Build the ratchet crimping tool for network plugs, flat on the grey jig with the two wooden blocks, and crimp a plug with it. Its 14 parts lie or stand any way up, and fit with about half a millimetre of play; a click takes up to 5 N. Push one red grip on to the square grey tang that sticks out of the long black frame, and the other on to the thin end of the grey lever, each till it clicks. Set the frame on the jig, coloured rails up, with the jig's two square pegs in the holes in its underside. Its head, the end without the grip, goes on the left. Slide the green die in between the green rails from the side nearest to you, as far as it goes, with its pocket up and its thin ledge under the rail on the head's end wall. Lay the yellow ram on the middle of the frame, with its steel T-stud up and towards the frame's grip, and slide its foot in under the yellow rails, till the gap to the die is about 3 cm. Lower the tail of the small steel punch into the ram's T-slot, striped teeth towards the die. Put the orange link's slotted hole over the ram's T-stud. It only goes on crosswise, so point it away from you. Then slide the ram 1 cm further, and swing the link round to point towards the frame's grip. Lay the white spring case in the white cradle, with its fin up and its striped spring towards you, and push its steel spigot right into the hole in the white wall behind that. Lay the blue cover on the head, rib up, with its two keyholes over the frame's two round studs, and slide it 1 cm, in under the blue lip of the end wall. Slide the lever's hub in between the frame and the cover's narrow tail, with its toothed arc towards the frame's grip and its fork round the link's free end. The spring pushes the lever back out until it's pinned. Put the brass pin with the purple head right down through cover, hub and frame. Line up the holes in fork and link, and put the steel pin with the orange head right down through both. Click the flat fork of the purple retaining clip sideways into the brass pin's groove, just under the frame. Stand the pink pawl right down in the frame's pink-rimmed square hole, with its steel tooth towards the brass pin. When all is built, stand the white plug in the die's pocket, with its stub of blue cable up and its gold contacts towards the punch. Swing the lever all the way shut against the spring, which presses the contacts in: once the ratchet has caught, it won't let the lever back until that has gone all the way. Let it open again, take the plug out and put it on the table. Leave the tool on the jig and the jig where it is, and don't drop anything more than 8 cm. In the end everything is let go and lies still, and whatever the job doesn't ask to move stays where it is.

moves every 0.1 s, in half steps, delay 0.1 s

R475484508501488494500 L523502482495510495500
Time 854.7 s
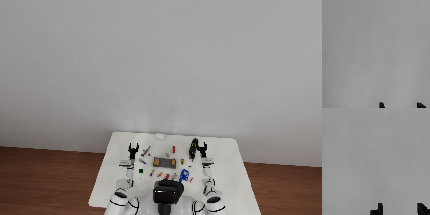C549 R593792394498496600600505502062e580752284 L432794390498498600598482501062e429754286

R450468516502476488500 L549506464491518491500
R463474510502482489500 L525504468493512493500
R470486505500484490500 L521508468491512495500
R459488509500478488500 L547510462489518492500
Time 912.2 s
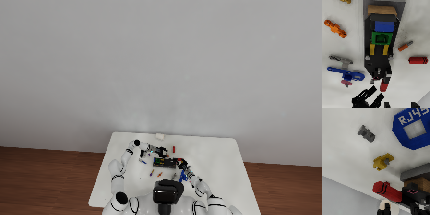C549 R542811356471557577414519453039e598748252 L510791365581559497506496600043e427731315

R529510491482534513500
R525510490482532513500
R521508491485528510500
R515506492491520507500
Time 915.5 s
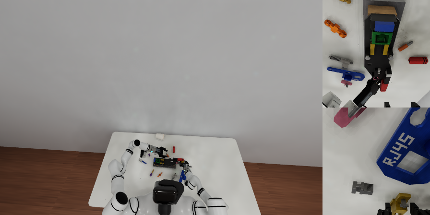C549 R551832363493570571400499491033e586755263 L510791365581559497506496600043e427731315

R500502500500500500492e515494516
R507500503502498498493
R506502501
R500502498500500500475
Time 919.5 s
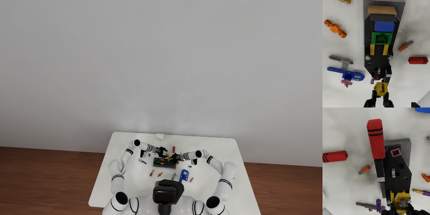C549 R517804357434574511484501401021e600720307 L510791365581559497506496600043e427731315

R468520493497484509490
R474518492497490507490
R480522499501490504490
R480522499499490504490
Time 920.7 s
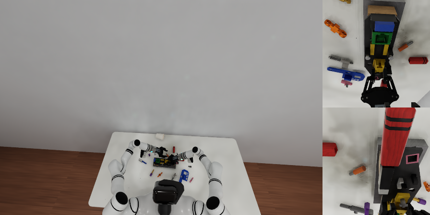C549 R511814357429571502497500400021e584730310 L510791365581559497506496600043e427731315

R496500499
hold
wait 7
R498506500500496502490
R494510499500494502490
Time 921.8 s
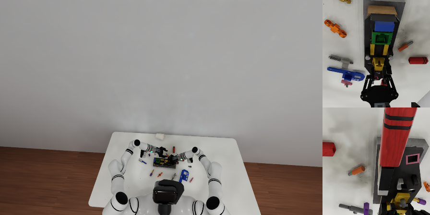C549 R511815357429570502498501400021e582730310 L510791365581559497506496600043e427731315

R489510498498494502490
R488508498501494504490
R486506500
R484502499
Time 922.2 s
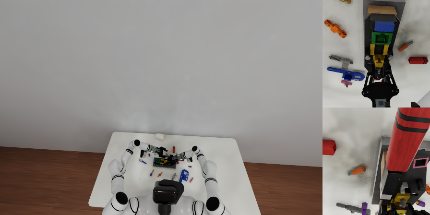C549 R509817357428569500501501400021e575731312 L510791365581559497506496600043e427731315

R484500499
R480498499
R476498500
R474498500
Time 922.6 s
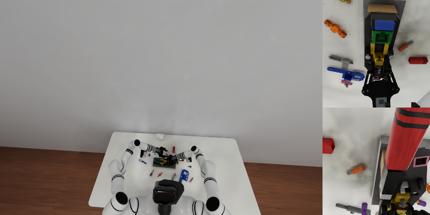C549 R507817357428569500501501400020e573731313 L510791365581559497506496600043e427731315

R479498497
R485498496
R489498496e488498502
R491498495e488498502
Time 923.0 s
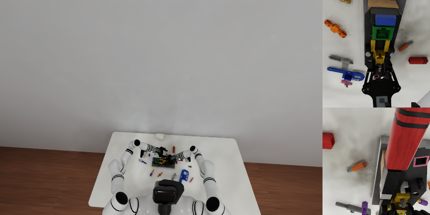C549 R506817357428569500501501400021e572730313 L510791365581559497506496600043e427731315

R491498497e488500502
R491498497e488500502
R491498495
R491498495
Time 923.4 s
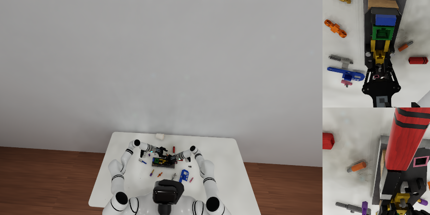C549 R506817357428569500501501400020e572730313 L510791365581559497506496600043e427731315

R491498495e490500502
R491498497e488500502
R491498497e488500502
R491498495
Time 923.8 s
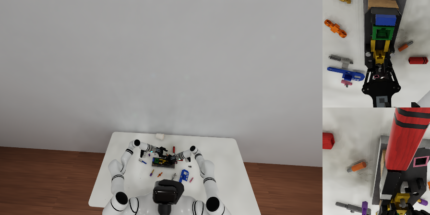C549 R506817357428569500501501400021e572730313 L510791365581559497506496600043e427731315

R491498495
R491498495e490500502
R491498495e488500502
R491498497e488500502
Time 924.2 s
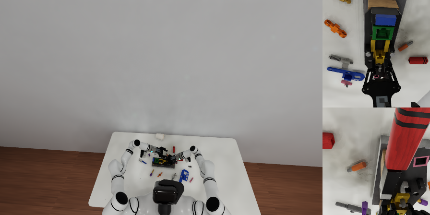C549 R506817357428569500501501400020e572730313 L510791365581559497506496600043e427731315

R498498498e494500501
R502500500
R504496499
R506492499e528498496
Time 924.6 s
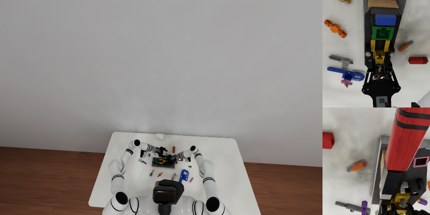C549 R506816357427569499501501400021e572730313 L510791365581559497506496600043e427731315

R508490499e534498497
R508488501
R508494501
R508498501
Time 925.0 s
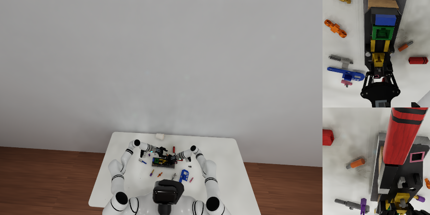C549 R507814356427568499502501400020e576730313 L510791365581559497506496600043e427731315

R506502501
R505502503e492500501
R504504501
R502502500
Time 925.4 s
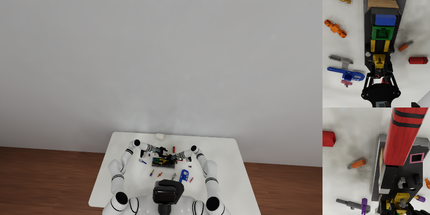C549 R508814357427569499501501400020e577730312 L510791365581559497506496600043e427731315

hold
hold
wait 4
R498506500500500498490
R496510501
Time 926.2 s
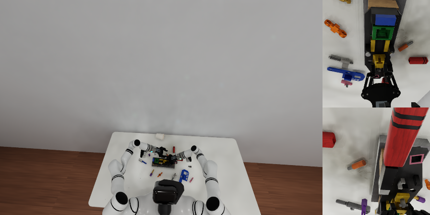C549 R508815357428569499501500400020e576730312 L510791365581559497506496600043e427731315

R494510499
R492508499500500498490
R488504500
R488502502
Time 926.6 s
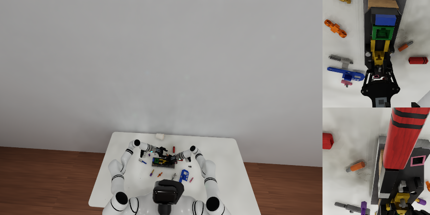C549 R506816357429570499501500400020e574730313 L510791365581559497506496600043e427731315

R488502502
R486500502
R484498503
R484498503
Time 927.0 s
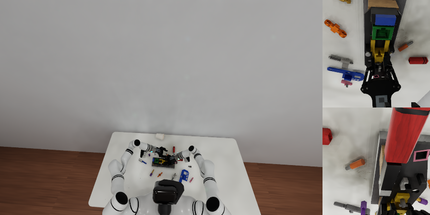C549 R504816357429570499501500400020e572730313 L510791365581559497506496600043e427731315

R490498502
R494498501
hold
hold
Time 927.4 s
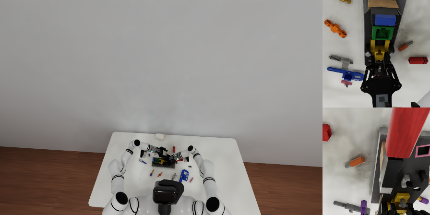C549 R503816357429570499501500400020e572730313 L510791365581559497506496600043e427731315

R498500500500500500514
R500500500500500500508
R500488500500500500506
R502478500
R507466503
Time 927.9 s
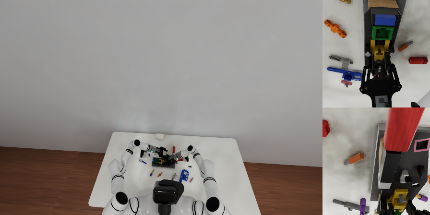C549 R501814356429570499501499400028e574729313 L510791365581559497506496600043e427731315

R511456504
R509472505
R511492506
R508504501
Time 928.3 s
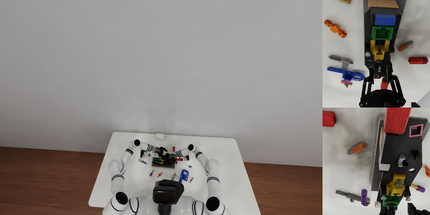C549 R502808357429570499501500400028e580727313 L510791365581559497506496600043e427731315

R504504499
R504504501
R504504501
hold
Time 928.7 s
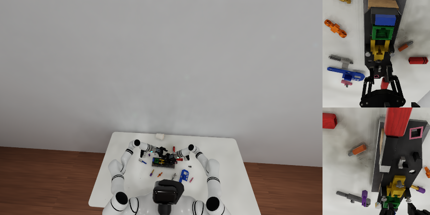C549 R503808357429570499501500400028e581727313 L510791365581559497506496600043e426731314

hold
hold
R521496507501504492500 L473500484503498504500
R543492517499508482500 L449500470505494507500
R544490523501506484500 L443506475505494507500
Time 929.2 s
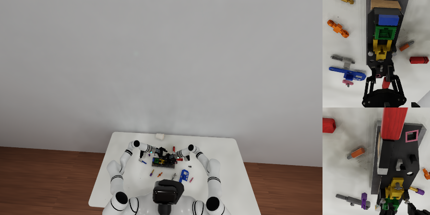C549 R506808357433574500498498400028e582725314 L507790361580560499505494600043e422732311

R541488526504504485500 L439506475505494507500
R540488522501506484500 L436504470504492510500
R545486527503508481500 L428506465504492512500
R529490520502504488500 L452506477505496507500
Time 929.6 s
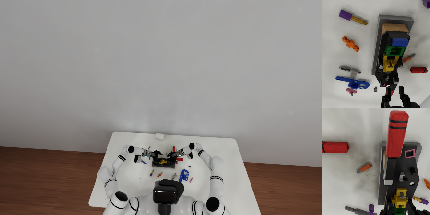C549 R515807361442582503493499400028e586719316 L495790355576564505501491600043e410733303

R523490515502502489500 L452506477505496507500
R524492512500504490500 L444502468503494508500
R527490516502504489500 L429506463504492510500
R520494513501504492500 L450504478503494506500
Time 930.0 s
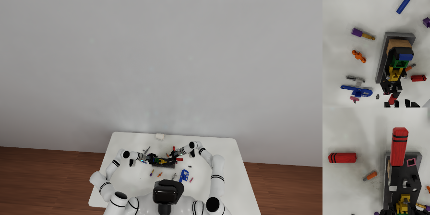C549 R520806363449586505491500400028e587715317 L485791349573568509499489599043e401732294

R507494507 L452504477503494508500e463480461
R501496504 L445500470505494507500e458474452
L429504463506494509500
L452504475503494508500
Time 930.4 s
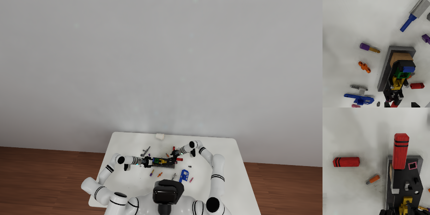C549 R520805364450586505490500400028e587714317 L475791343570570514496485599043e394728285

L456504477503494508500
L454500475503496506500
L449504474503494508500
L460502478503494506500
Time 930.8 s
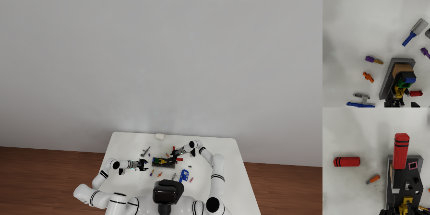C549 R520805364450586505490500400028e587714317 L467791338566573518493483598043e390725276

L473502486
L478502489
L480500489500498502500
L480500489
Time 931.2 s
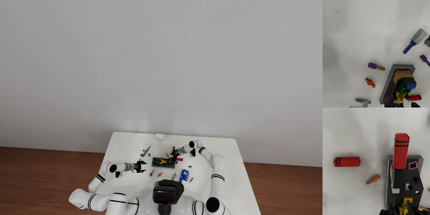C549 R520805364450586505490500400028e587714317 L462792335564574519492482598043e388723270

L485500492503498504500
L487500492
L487500492
L485500494500498502500
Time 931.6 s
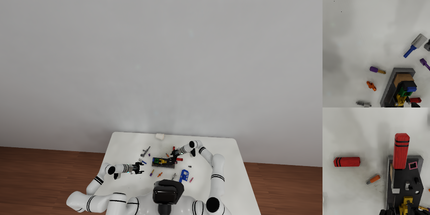C549 R520805364450586505490500400028e587714317 L459792334563575520491481598043e387722267

L489500494
L493500497
hold
hold
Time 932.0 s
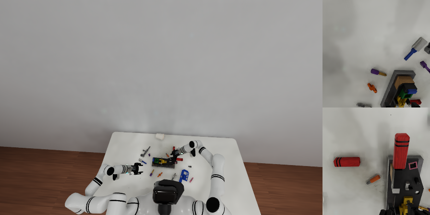C549 R520805364450586505490500400028e587714317 L458792333562575521491481598043e387721266

hold
R506520499
R510536500
R508532497
R497528496
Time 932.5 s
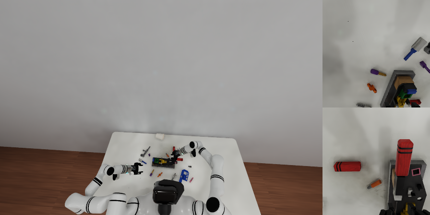C549 R522810365450587505490501400028e586716317 L458792333562575521491481598043e387721266

R493526497
R493526497
R491520497
R489518498
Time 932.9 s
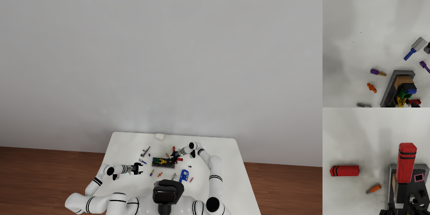C549 R522814365450587505490500400028e583719316 L458792333562575521491481598043e387721266

R489512498
R490510500
R488512502
R490512502
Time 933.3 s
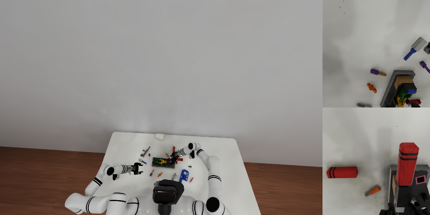C549 R520816365450587505490500401028e581721316 L458792333562575521491481598043e387721266

R492506499
R494502499
R496500501502498502491
R496502501502498502491
